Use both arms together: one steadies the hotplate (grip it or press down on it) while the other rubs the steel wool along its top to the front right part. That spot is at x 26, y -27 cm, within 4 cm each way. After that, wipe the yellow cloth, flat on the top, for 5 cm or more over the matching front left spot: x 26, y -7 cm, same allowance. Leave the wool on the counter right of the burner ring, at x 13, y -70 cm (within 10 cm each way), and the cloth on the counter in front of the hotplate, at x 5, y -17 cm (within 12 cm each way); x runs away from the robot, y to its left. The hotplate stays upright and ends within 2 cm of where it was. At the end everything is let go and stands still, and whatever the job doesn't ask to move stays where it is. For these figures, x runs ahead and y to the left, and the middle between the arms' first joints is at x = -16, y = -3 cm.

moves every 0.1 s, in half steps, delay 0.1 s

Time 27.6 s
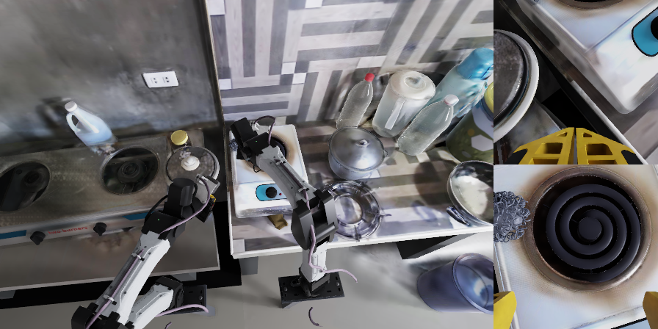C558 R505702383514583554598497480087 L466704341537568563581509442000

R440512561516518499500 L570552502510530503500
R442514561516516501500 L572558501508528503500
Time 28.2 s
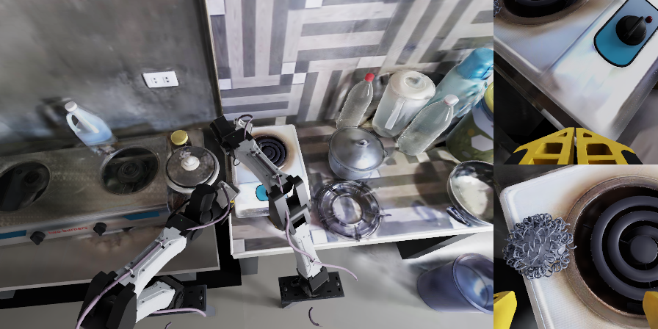C558 R492710395519580557596497472087 L481716343548563560570514430000

R474500526510506501500 L526530502504508502500
R482496518508504499500 L518520500504506502500
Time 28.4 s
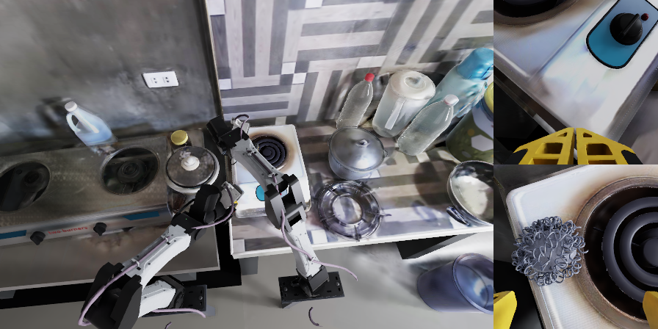C558 R490711397519580557596498471087 L484719344550563559568514428000

R484496517508504499500 L514518499502504504500
R483496514508504499500 L514516501
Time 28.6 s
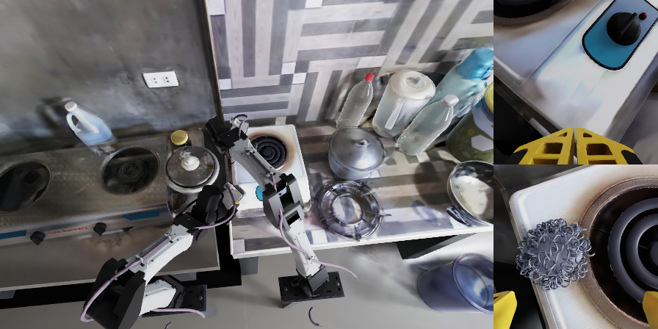C558 R489712398519580557596498471087 L485720344550563559568514428000

R482498516508504499500 L514516503
R483500514506504499500 L514516503
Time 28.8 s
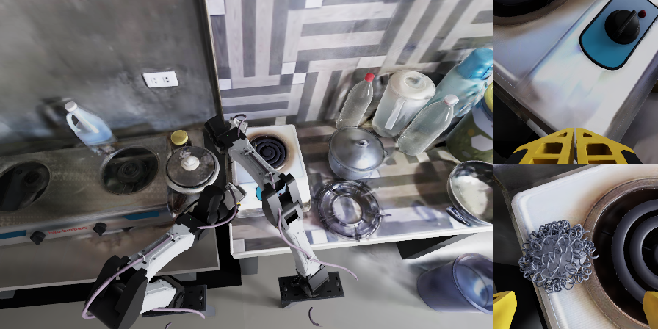C558 R488712398519579558596498471087 L486721344550563559567514427000

R483500514506504499500 L514516503
R483498514506504501500 L512516503
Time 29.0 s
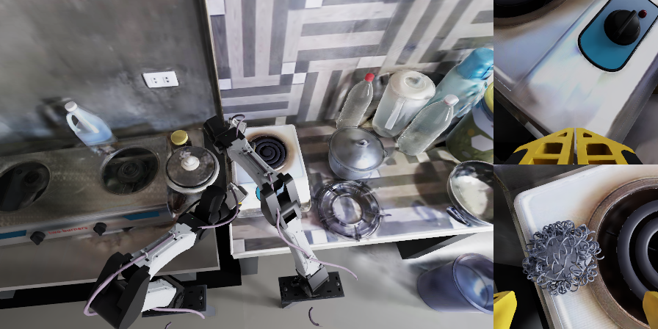C558 R487713399520579558595498470087 L487722345550563559567515427000

R487494511506502501500 L506514501
R491492507506502499500 L504508498
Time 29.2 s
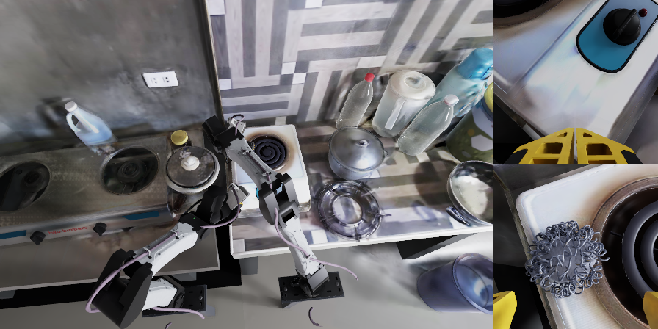C558 R486714400520579558595498470087 L488723345550563559567515427000

R491490507506502499500 L504504498
R491490507506502499500 L504504498
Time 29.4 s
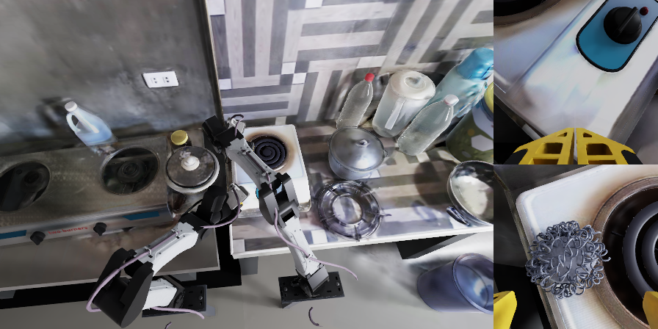C558 R486714400520579558595498470087 L488723345550564559567515427000

R491490505506502499500 L504504498
R496494504 L504504498
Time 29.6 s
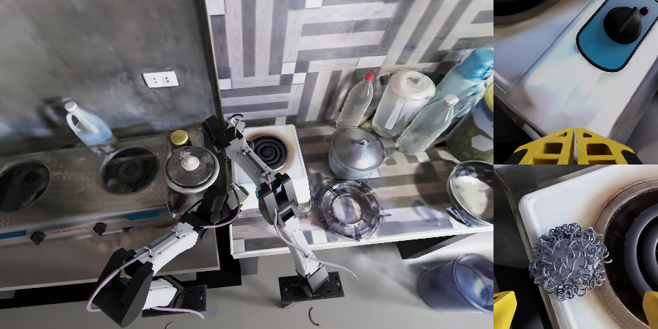C558 R486713400520579558595498470087 L488723345550563559567515427000

R498496502 L502504498
L500504498
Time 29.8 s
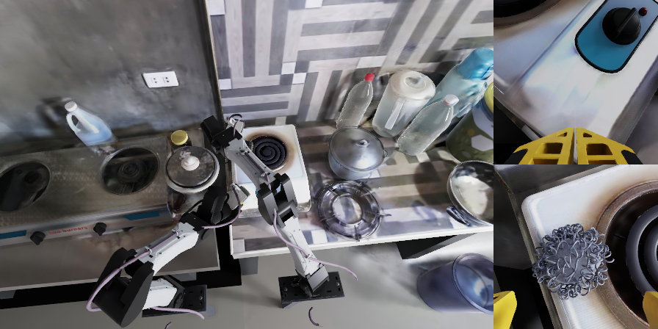C558 R485713400520578559595498470087 L488724345550563559566516427000

hold
hold
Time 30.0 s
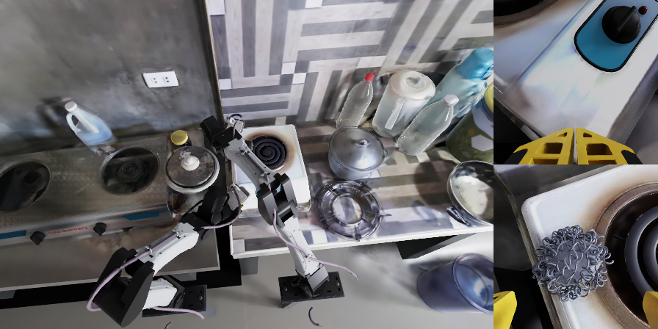C558 R485713401521578560595498469087 L488724345550564559566516427000

hold
hold
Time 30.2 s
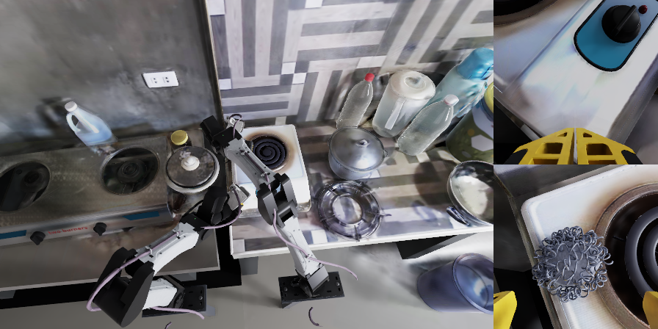C558 R485713401521578560595498469087 L488724345550564559566516427000

R501516514502500500500 L507516507
R502530526 L517534516
R505542535504500498500 L513540511
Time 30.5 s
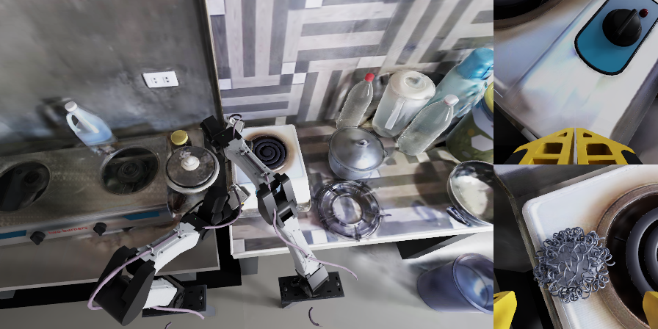C558 R485713402521577560595499469087 L489725346551562560566516427000

R509544533 L504534502
R514536527 L502516502
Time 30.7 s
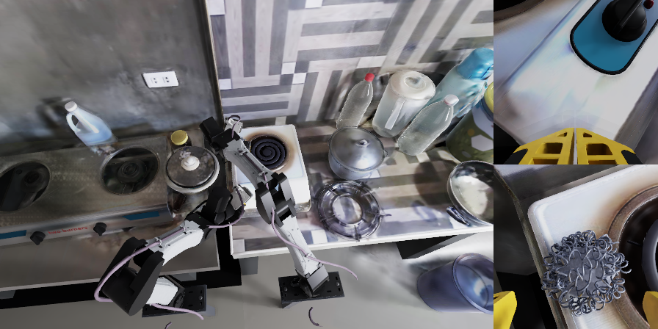C558 R483716404520576562595501469087 L490729347550563559566516427000

R520530522499500494500 L502506502
R520522522 L502508502
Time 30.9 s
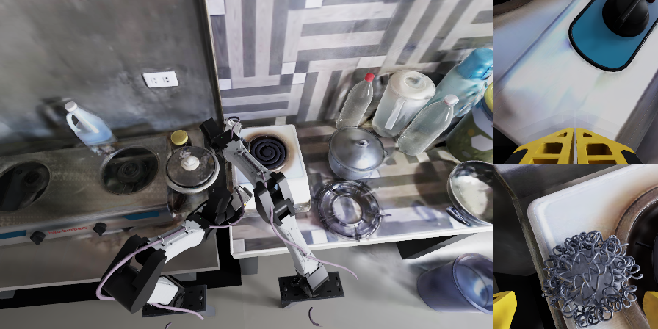C558 R483719405520576562595500469087 L491730347550563559566516427000

R520514522 L500506500
R518512520 L500508500
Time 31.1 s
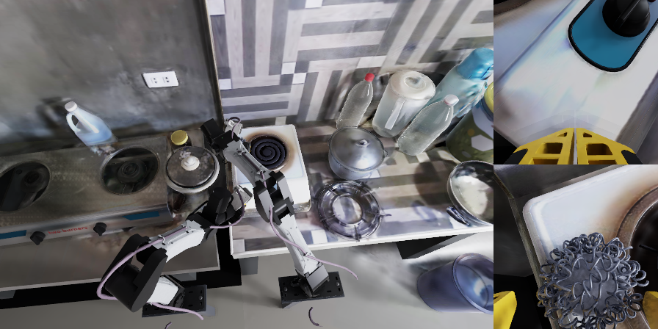C558 R483721406521576562595499469087 L491730347550563559566516427000

R518516520 L498508500
R518514520 L500510500
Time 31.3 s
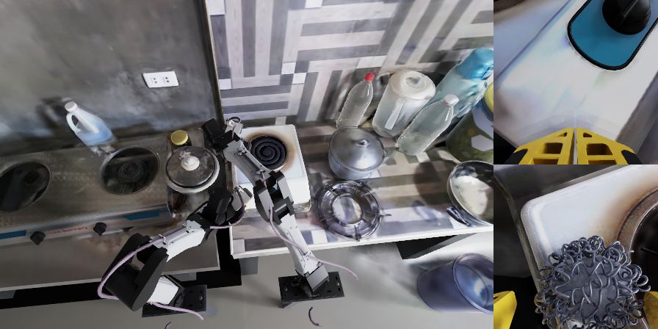C558 R484722407521576562595499469087 L491731347550563559566516427000

R516506518 L498512500
R515500515 L498512500
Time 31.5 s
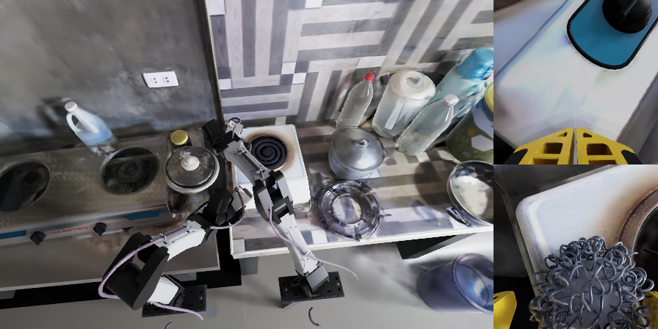C558 R484724408521576561595498469087 L491731347550563559566516427000

R513498513502498500492 L498510500
R513498513502498500492 L498510498
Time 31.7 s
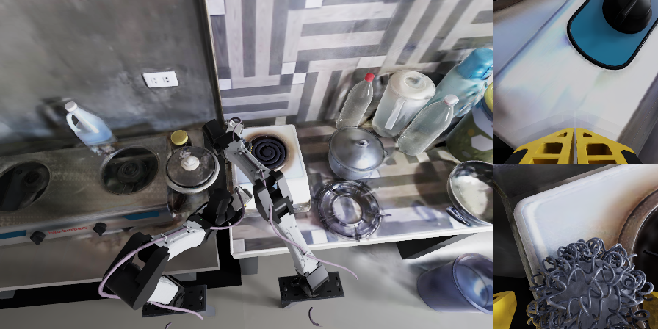C558 R484724408521576562595498469085 L491731347550562560566516427000

R515502509500500500484 L498510498
R518504506498500498484 L498510498
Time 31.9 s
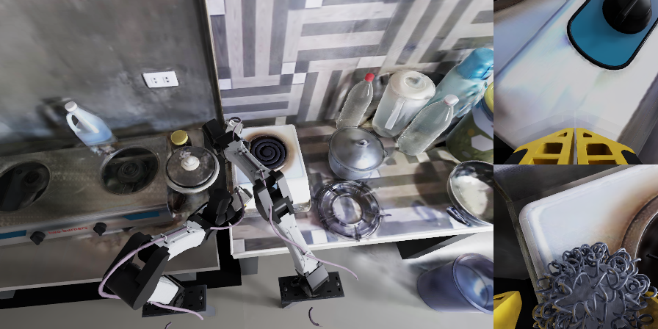C558 R484723409521575562595499469076 L491731347550562560566516427000

R514504505500500500484 L498510498
R506504501500498500484 L498510498
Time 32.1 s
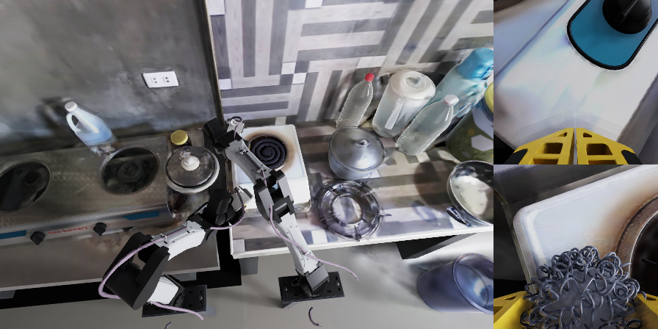C558 R485723409521575562595499469066 L491731347550562560566516427000

R503504494498498498484 L498510500
R499496494498498500484 L498510500
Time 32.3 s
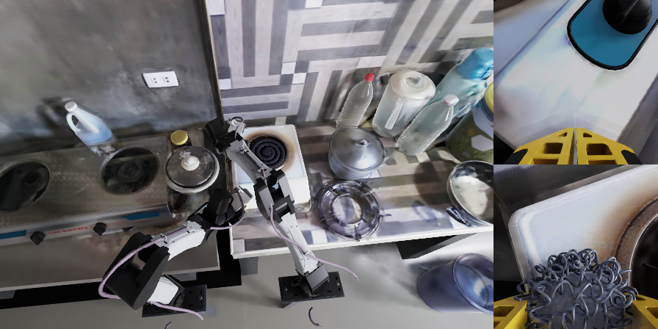C558 R486725410522575562595498469051 L491731347550562560566516427000

R498490498500500502484 L498510498
R498490498500500502484 L498510498
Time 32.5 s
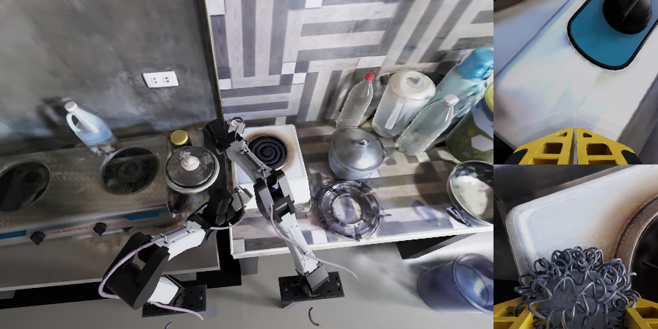C558 R486725410522575562595498469041 L491731347550562560566516427000

R496490498502500502484 L498510498
R498490500502500502484 L498510498
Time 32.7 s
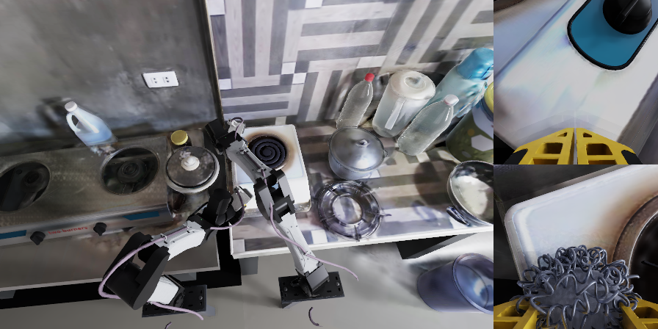C558 R486725410522576562595498469039 L491731347550562560566516427000

R498490500502500502492 L498510498
R498490500502500502492 L498510498
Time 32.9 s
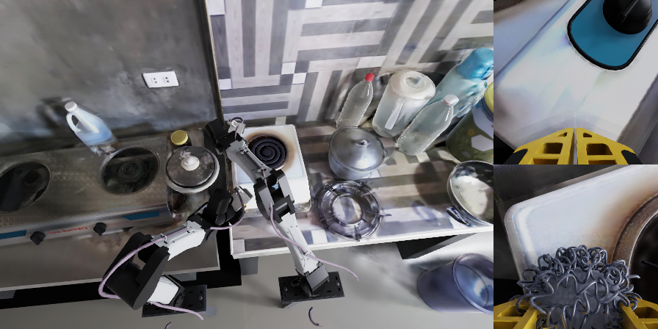C558 R486725410522576562595498469039 L491731347550562560566516427000

R498490500502500502492 L498510500
R498490500 L498510498
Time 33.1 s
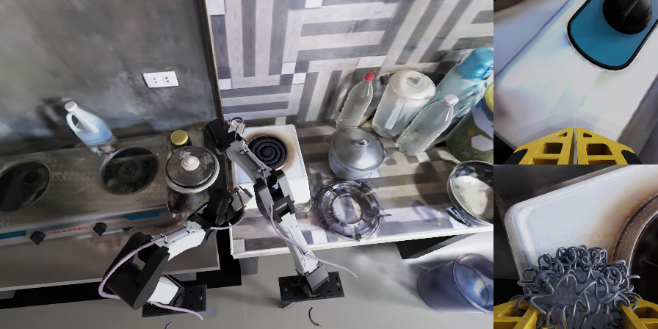C558 R486725410522576562595498470039 L491731347550562560566516427000

R498490500 L498510498
R498490500 L498510498
R498492500 L498510498
R500492500 L498510498
R500496500 L498510498
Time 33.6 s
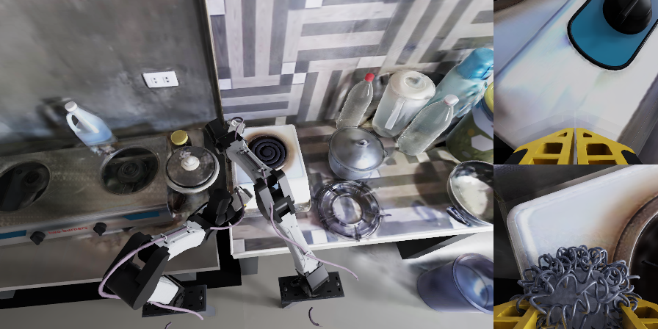C558 R486725410521576562595498470039 L491731347550562560566516427000

L498510500
L498510498
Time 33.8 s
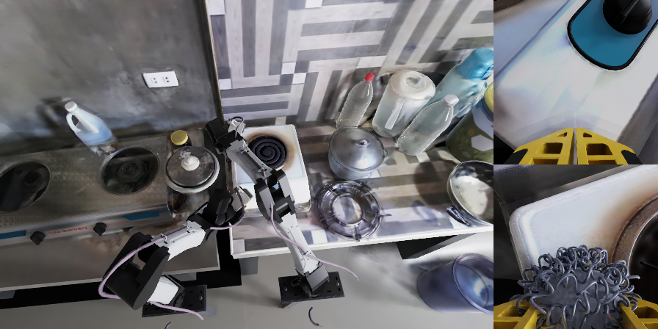C558 R486724410521575562595499470039 L491731347550562560566516427000

L498510498
L498510498
R499510488498498500490 L498514498
R498514478498496500490 L498518498
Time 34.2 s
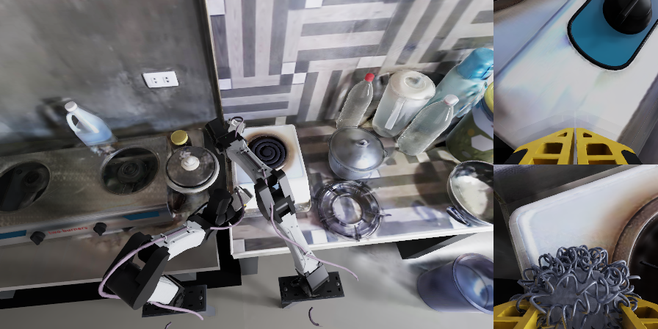C558 R486724410521576562595499470039 L491731347551562560566516427000

R496512459494488501490 L498520498
R493506443490482501490 L498524498
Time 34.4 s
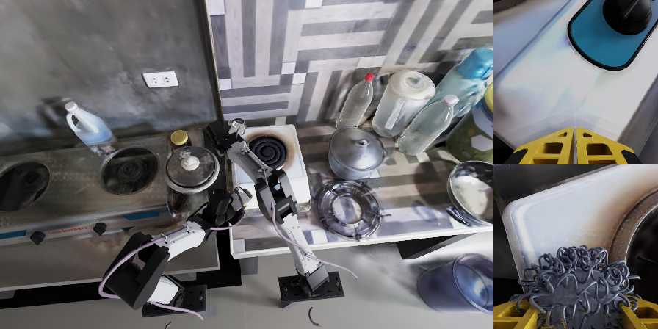C558 R487725409521575562595499470039 L491731348551562560567516427000

R491508427486474501490 L498524498
R489510421488468501490 L496524498494500503500
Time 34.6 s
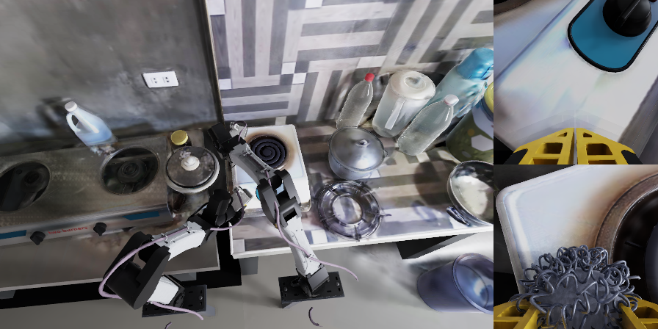C558 R488725403518577561596499473039 L491731348551561561567516427000

R495510417488466501490 L496526498494500503500
R506510416488466499490 L496524498494500503500
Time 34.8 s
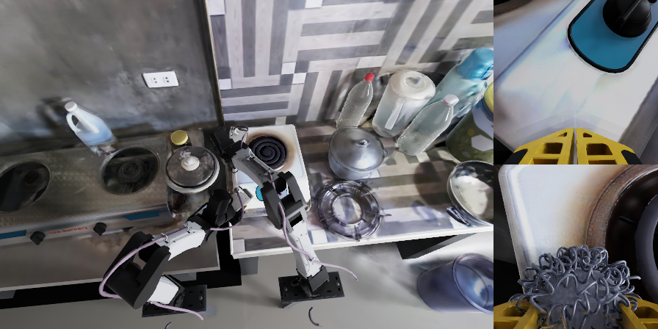C558 R488725397513578561598500479038 L491731348551561561567516427000

R515510421490466497490 L494526495494500503500
R521508426490466497490 L494526495494500503500
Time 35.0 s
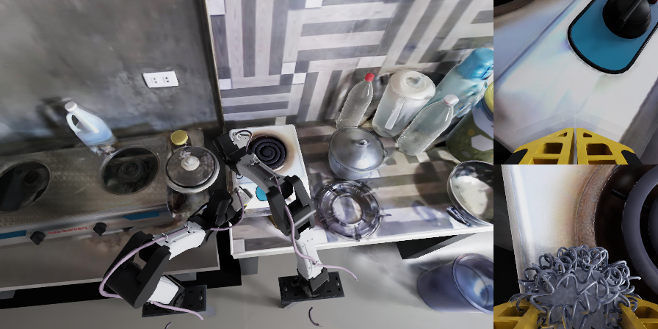C558 R490725390508579560599500486038 L491731348552560561567517427000

R530508432490466497490 L494526495493500505500
R540508439492466497490 L494526495493500505500
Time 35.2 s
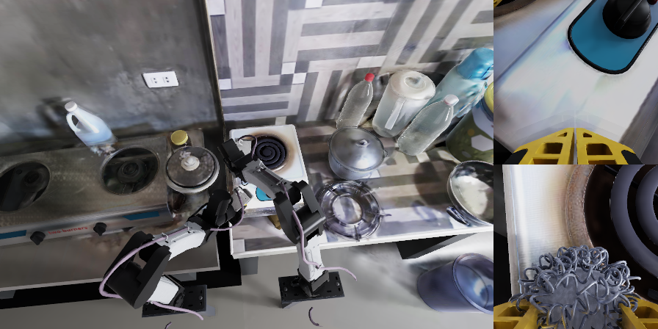C558 R492724383504580559600500494038 L491731348552560561567517427000

R551510450492470497490 L494526495493500505500
R560510457492476497490 L494526495493500505500
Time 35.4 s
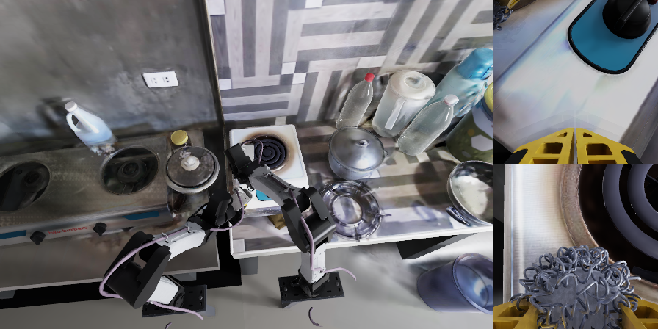C558 R494724379500581559600500500038 L491731348552560561567517427000

R565512470492482497490 L494526495493500505500
R566512478492486497490 L494526495493500505500
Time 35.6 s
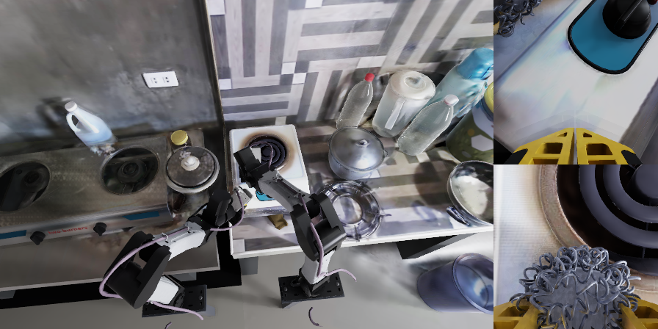C558 R502724374497582558600500505042 L491731348552560561567517427000

R569512490492488497484 L494526495493500505500
R572514499492490497484 L494526495493500505500
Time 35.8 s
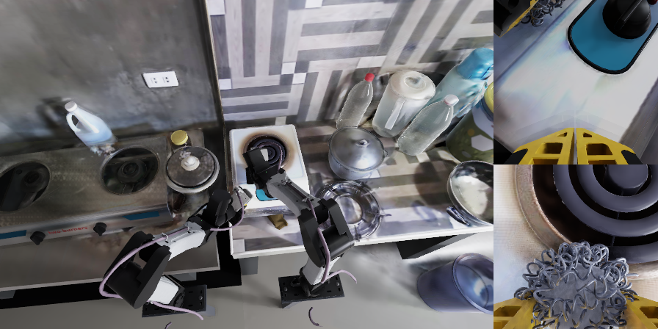C558 R508724373496582557600500506047 L491731348552560561567517427000

R572514505492490497492 L494526495493500505500
R572514505494490499492 L494526495493500505500
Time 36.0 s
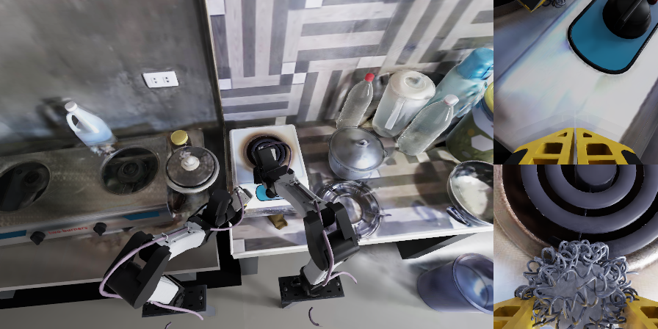C558 R515724373497583556600500506047 L491731348552560561567517427000

R570514504494490499492 L494526495493500505500
R570514504492490499484 L494526495493500505500
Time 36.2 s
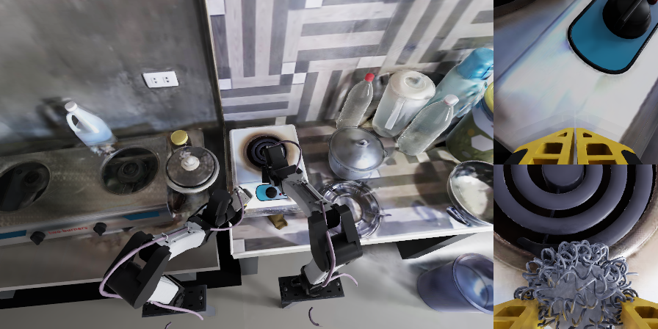C558 R522724373497583555600500506041 L491731348552560561567517427000

R568514504492488499484 L494526495493500505500
R568514502492488499484 L494526495493500505500
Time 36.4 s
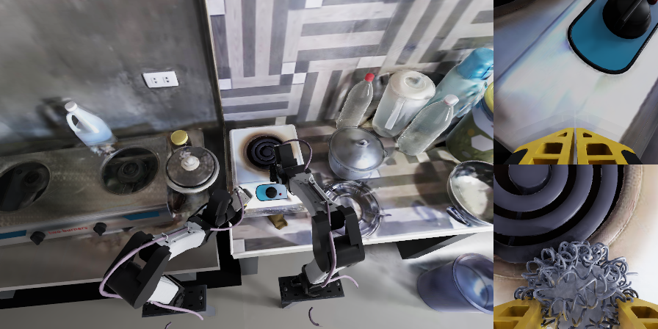C558 R529724374497584555600500506038 L491731348552560561567517427000

R566514500492488499492 L494526495493500505500
R562514500492488499492 L494526495493500505500
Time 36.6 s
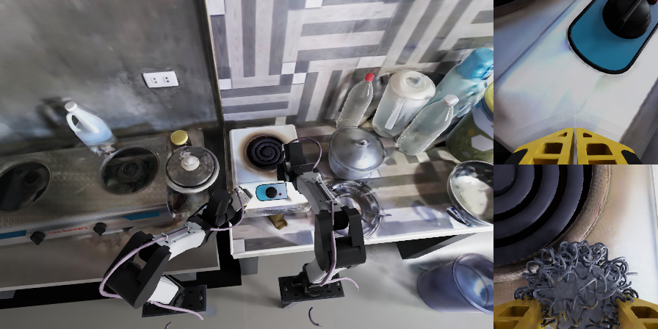C558 R536723375498584554600499505038 L491731348552560561567517427000

R546514500492488501492 L494526495493500505500
R534512499494488501490 L494526495493500505500
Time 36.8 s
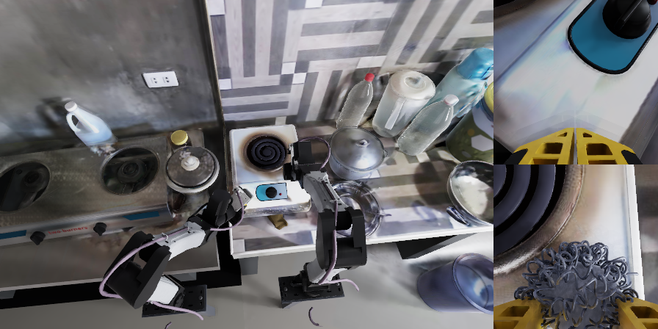C558 R540724375497584554600500506038 L491731348552560561567517427000

R518512500494492499490 L494526495493500505500
R508512501494494499490 L494526495493500505500
